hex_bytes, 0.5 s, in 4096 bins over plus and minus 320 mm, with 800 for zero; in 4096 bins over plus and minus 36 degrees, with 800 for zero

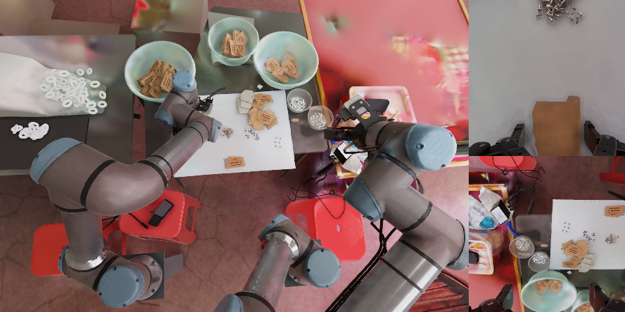R 329 675 292, -4 87 48, -100 0 -9, 88. L -137 1086 503, 0 100 0, -29 0 -96, 71. Camera 1108, 4 95 30, 100 -4 0

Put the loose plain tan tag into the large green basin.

8008008008008008000008037FF81C80080080031B
